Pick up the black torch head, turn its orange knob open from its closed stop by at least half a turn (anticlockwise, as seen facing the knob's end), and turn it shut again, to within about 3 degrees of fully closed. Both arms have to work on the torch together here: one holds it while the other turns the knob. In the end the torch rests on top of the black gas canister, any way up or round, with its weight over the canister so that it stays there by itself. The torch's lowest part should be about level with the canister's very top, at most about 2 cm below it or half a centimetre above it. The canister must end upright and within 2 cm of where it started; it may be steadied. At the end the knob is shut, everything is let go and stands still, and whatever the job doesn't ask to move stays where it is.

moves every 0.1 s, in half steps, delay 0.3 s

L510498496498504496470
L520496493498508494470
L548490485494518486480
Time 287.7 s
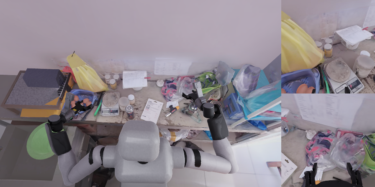C561 R582742388481559579597498525070e616732265 L397740366533558574591501459071e395744250

L575484480493526478495e472464491
L599482479491532478500e468460495
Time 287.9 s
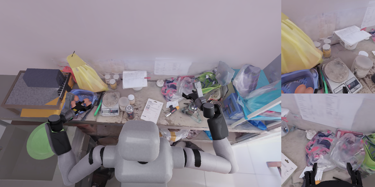C561 R582742388481559579597498525070e616732265 L398739365536558573590500457053e394744251

L609490473489534480500
L623490475489532480500
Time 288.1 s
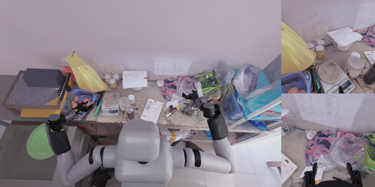C561 R582742388481559579597498525070e616732265 L405737364546556569586492450042e393742251

L625488482490530484500
L627490484492528488500e479484529
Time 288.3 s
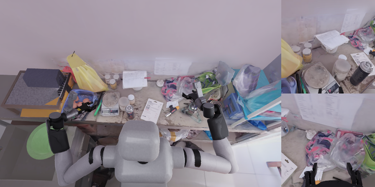C561 R582742388481559579597498525070e616732265 L416736361558554561579484440041e390739250

L628494486494526490500e479484533
L626506486492524496500
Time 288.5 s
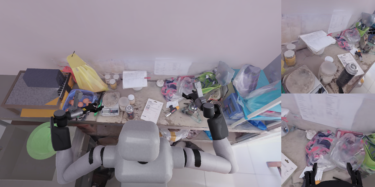C561 R582742388481559579597498525070e616732265 L428735359568552552570475433041e389738253

L628504488494522498500
L624504492496520498500
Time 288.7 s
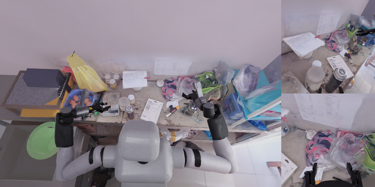C561 R582742388481559579597498525070e616732265 L441733358575549544562470427041e387738256

L620506493498518500500e498504570
L608508495498514502500e492490566
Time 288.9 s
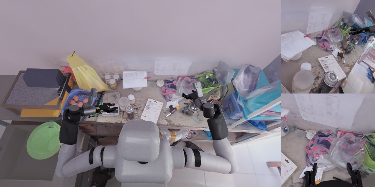C561 R582742388481559579597498525070e616732265 L454734356579550537556467424041e387738262

L596514493498512504500
L594516495498510506500
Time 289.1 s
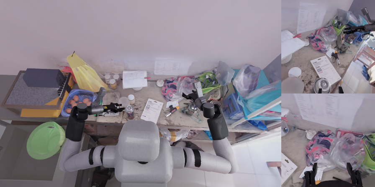C561 R582742388481559579597498525070e616732265 L466735356581549531551465421041e387740269

L598516497498510506500e514498578
L604524499500512508500
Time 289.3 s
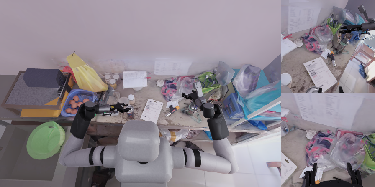C561 R582742388481559579597498525070e616732265 L476737356582551527549465420041e387740275

L610532501500512510500
L620538499500510512500e559514600
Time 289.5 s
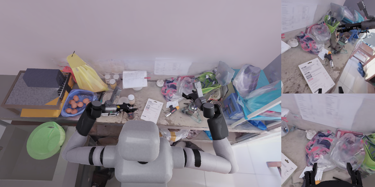C561 R582742388481559579597498525070e616732265 L486739355581553524547465419041e389740283

L620546501500508514500
L616554501500508516500
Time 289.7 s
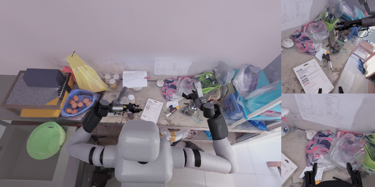C561 R582742388481559579597498525070e616732265 L496742356580556522546466418041e392741292

L614562501499508518500e588510577
L606572505501506520500e586502568
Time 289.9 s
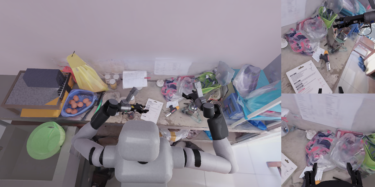C561 R582742388481559579597498525070e616732265 L508747357578560520546468417041e399743301

L600578509503504522500
L588582509501502522500
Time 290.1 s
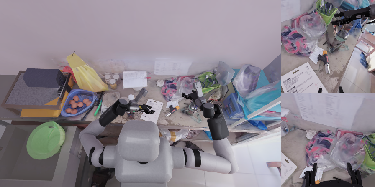C561 R582742388481559579597498525070e616732265 L519753357574564519546471416041e408745309

L578580506501502520500
L556570508502500516500e549478539
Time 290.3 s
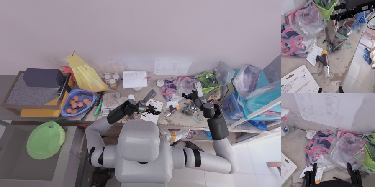C561 R582742388481559579597498525070e616732265 L529761358569570518547476415041e417746315

L542558505502500514500e533470539
L520540511504500512500
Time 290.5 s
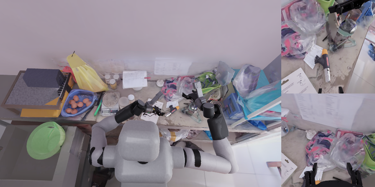C561 R582742388481559579597498525070e616732265 L538769360564575519549480415041e426746319

L516524504502500506500
L508510504e504484514
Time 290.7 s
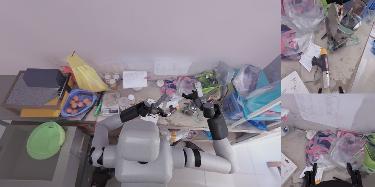C561 R582742388481559579597498525070e616732265 L543776360560578519550482415041e431745322

L504504500e498484514
L498500504
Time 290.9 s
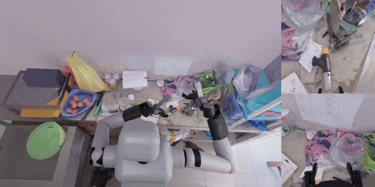C561 R582742388481559579597498525070e616732265 L545779361557580520550485415041e433743325

hold
hold
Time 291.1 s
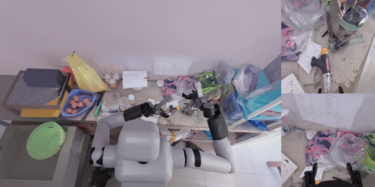C561 R582742388481559579597498525070e616732265 L546780360557580519550485415041e433742326

hold
L504508502500498502500
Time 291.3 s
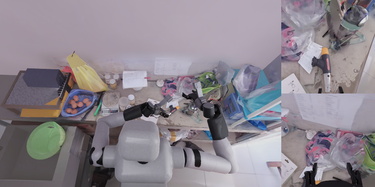C561 R582742388481559579597498525070e616732265 L546780361557580520550486415041e433741326

L510516504500498506500
L520528505500496508500e525480521
L524536507500496510500e533474525
L520538513502496514500
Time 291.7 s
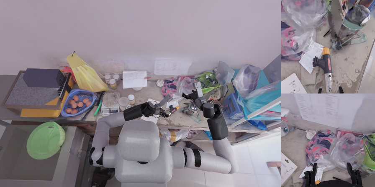C561 R582742388481559579597498525070e616732265 L546781361555581521551486415041e434741327

L520538511502494512500
L520532505500496508500e534482515
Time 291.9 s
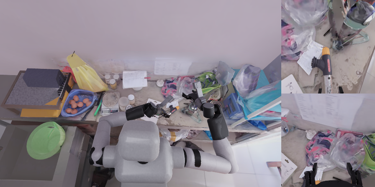C561 R582742388481559579597498525070e616732265 L548784362553582521553487416041e437740328

L516528504500498508500e526476517
L508518510502500506500
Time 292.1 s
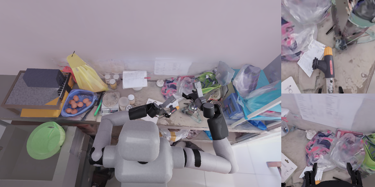C561 R582742388481559579597498525070e616732265 L550788363548585523555491417041e441738330

L508512504
L504506502500500500460
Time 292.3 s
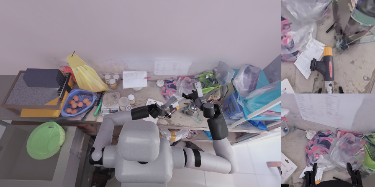C561 R582742388481559579597498525070e616732265 L552792363546586523557491418041e444737331

L504502500500500500460e500480512
L502500498500500500473e500480512
